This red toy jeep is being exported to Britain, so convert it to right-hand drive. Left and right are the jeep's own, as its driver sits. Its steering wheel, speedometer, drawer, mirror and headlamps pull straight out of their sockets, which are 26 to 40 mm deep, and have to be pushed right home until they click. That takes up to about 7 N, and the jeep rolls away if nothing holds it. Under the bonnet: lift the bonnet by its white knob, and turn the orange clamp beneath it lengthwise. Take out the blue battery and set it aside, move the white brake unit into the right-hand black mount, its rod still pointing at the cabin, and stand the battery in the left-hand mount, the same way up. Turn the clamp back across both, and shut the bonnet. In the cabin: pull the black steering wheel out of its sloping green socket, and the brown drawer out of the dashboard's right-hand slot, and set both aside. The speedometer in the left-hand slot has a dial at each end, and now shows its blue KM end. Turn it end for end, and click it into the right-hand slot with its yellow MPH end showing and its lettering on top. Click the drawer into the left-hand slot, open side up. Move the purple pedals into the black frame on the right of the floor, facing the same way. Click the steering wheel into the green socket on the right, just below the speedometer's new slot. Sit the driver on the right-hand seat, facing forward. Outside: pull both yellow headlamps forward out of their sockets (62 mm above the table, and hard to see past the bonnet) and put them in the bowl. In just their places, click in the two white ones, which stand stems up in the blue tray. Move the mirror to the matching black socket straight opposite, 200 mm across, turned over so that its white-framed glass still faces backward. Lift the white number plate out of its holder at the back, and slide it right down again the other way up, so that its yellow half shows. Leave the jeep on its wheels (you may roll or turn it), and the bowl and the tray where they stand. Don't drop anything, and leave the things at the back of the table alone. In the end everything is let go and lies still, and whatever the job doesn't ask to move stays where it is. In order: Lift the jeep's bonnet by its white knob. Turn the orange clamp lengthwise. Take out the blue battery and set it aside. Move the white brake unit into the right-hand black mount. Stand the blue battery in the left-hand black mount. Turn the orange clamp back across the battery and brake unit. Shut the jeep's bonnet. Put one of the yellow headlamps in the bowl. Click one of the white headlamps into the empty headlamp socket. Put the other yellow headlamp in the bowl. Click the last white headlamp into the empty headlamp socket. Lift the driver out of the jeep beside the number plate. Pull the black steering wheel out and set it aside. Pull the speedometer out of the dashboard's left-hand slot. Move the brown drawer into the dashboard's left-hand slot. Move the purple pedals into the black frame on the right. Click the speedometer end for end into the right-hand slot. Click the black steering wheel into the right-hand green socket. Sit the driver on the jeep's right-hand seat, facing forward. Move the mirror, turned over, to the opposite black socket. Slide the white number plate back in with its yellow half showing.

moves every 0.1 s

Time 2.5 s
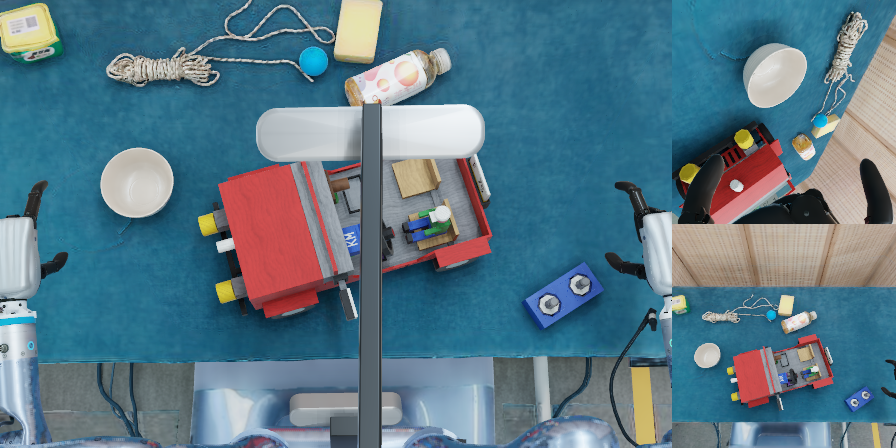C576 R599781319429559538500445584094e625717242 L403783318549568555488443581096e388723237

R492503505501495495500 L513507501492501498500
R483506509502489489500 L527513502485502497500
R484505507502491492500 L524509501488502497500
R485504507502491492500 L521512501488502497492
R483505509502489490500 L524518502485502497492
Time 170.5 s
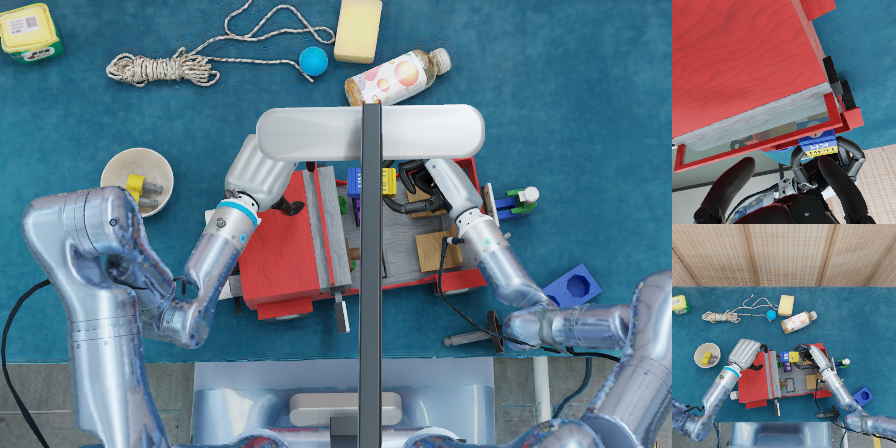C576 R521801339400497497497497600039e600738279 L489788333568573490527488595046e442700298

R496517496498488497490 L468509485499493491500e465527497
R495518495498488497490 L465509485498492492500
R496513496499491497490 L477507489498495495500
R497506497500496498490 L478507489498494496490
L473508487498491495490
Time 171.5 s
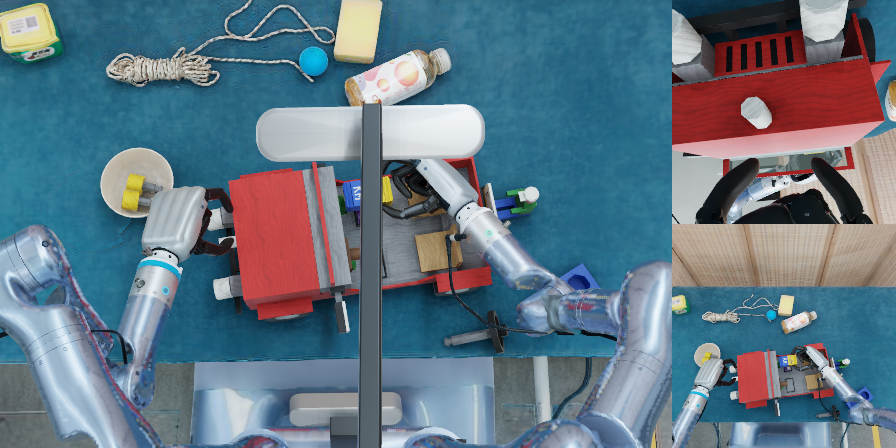C576 R520807338401500484484500599039e598737281 L462796321579561508496492600037e420717291

L486508491497493498500
L495510493496494500500
L499514493495493501500
L500514492495494501500
L500511493497495500500
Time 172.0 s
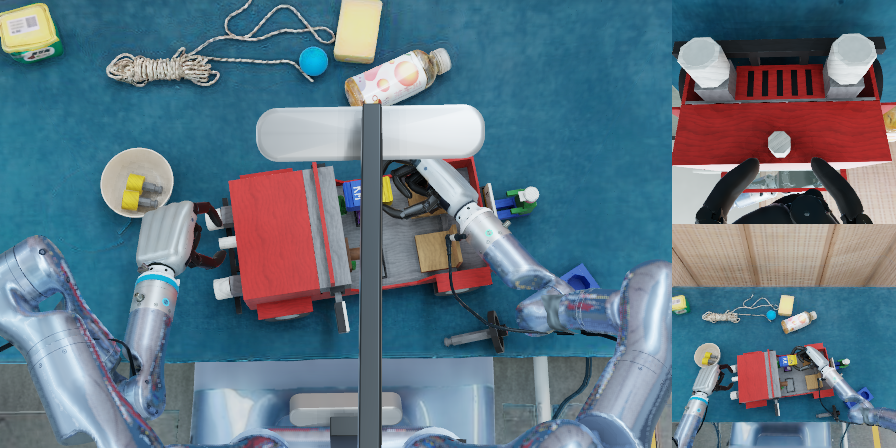C576 R520807338401500484484500599039e598737281 L459801318578561512486498599037e419722289

L502508496498497500500
L504508499
L505507501
L506507500
L506507500
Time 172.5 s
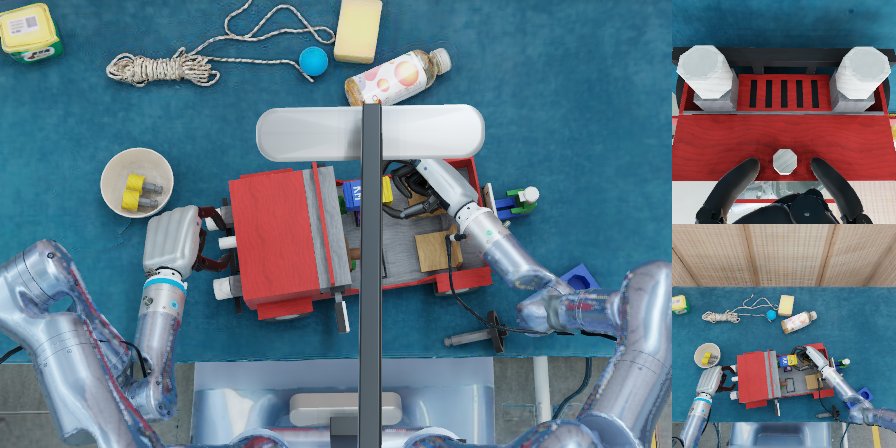C576 R520807338401500484484500599039e598737281 L461805317578562514483500599037e420726289

L505505500
L503503500500501500466
L501501500500501500466
L501501500500501500489
L501501500500500500489
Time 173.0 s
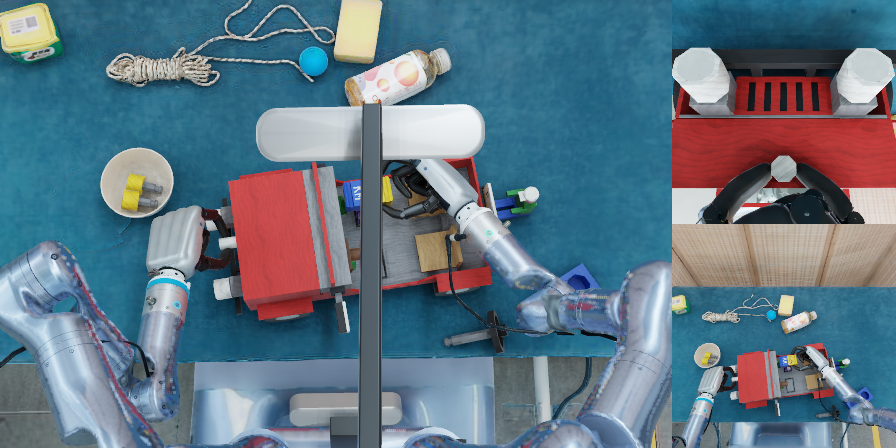C576 R520807338401500484484500599039e598737281 L461806317578561513483500599016e421727289

L501501500500500500489
hold
hold
hold
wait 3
R498500500
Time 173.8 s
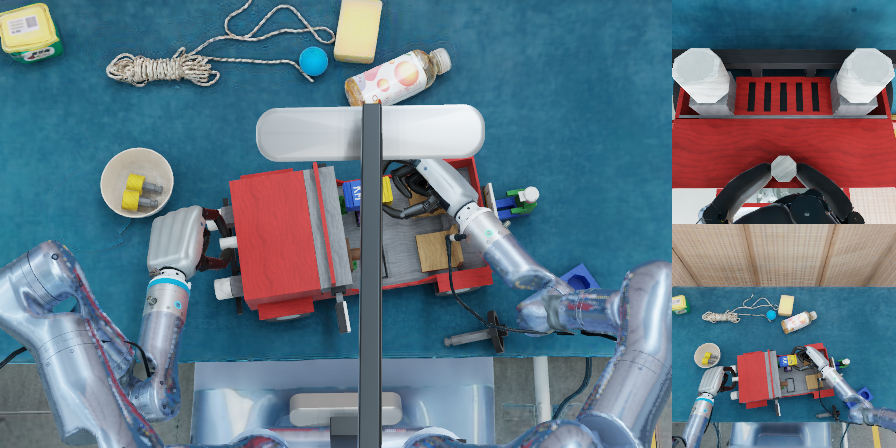C576 R519807338401501484484500599039e598737281 L462806317578561513483500599016e421727289

R497501499499500501490
R496500499
R496500499
R495500499
R494500499
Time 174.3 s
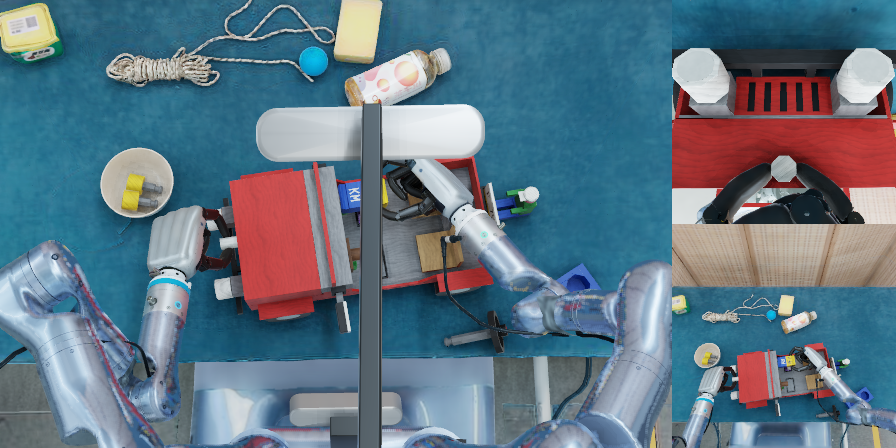C576 R517807337401500484484500599039e597738281 L462806317578561513483500599016e421727289

R494500500
R495500500
R494500499
R492500499
R492499499
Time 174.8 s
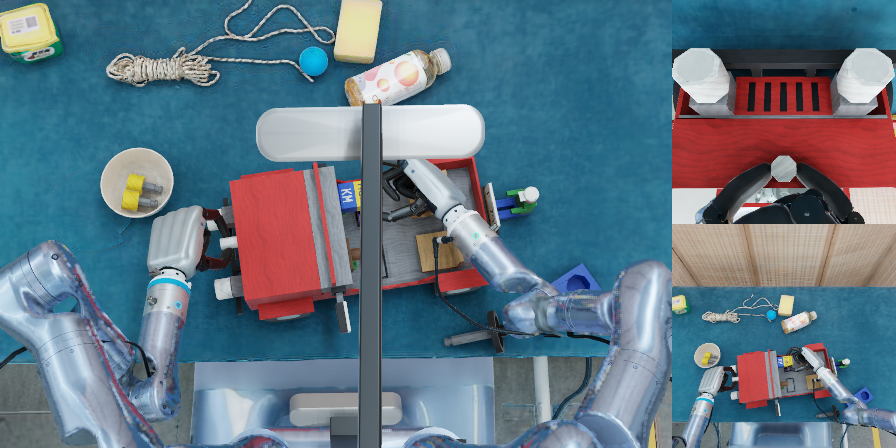C576 R514807337401500484484500599039e596739282 L462806317578561513483500599016e421727289

R493499499
R493500499
R493500499
R493500499
R492499499
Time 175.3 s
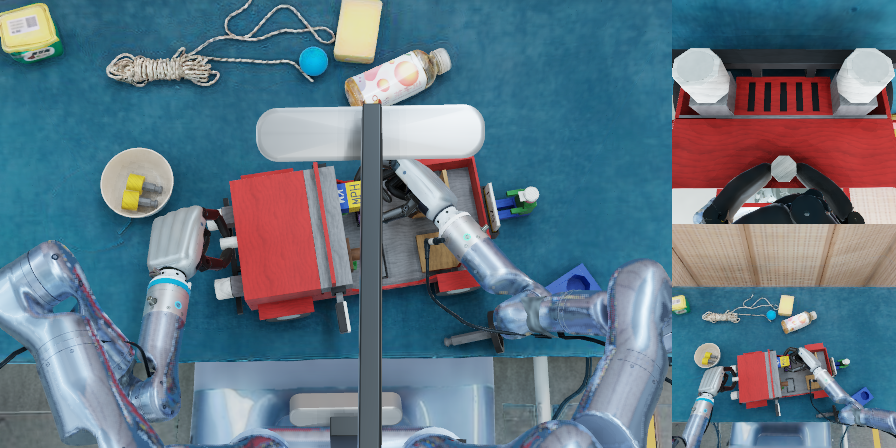C576 R512807336401500484484500599039e594740282 L462806317578561513483500599016e421727289

R492499499
R493500499
R493500499
R493499499
R492499498
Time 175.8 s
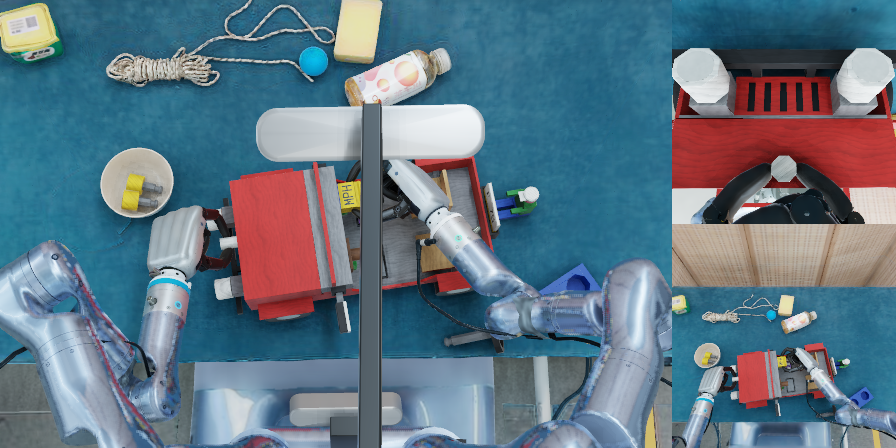C576 R509807336401500484484500599039e593740282 L462806317578561513483500599016e421727289

R491499498
R492499499
R492499499
R490498496499498502490
R490497494499496503490
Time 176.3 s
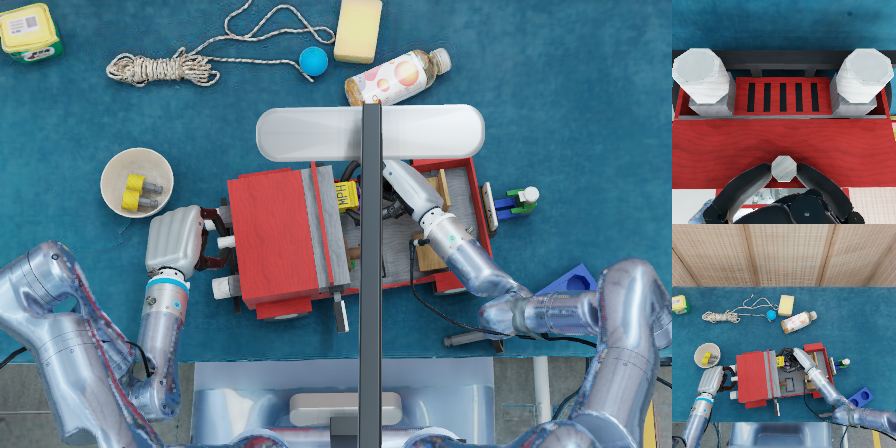C576 R507808336401500485485501599039e592741283 L461806318577562514483499599016e421727289

R488497493501495501490 L502500499
R486497492502495499490 L502500499
R485497492501497500490 L503500499
R483498491499499502490 L504500499
R482498490 L505500498
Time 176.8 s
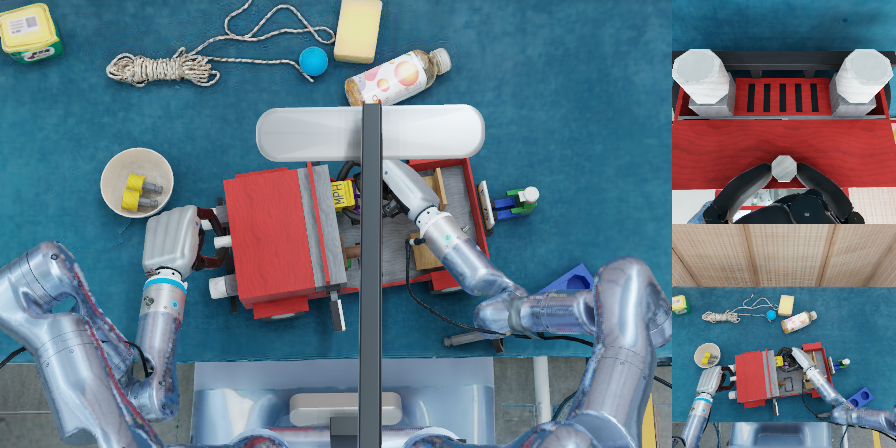C576 R505807336401501484484499599039e591742283 L459806318576563515482499598016e421727289

R500500500500500500490 L507500498
R500500500 L509500498499502498490
L509500498499502498490
R497500498 L507500498
R497500498 L507500498
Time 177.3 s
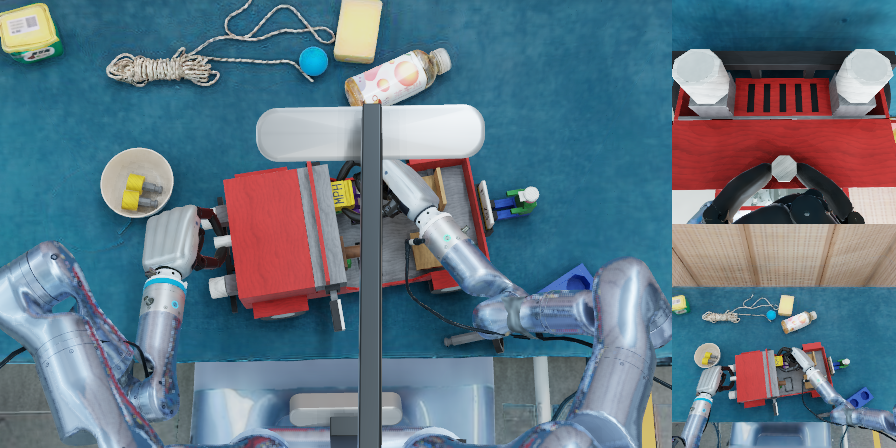C576 R505808337401501485485499599039e591742283 L459806318576563515482499598016e421727289

R500500499 L507500498
R503500499 L507500498
R503500499500500500520 L507500498
R501500499500500500520 L506500498
R500500499500500500516 L504500498
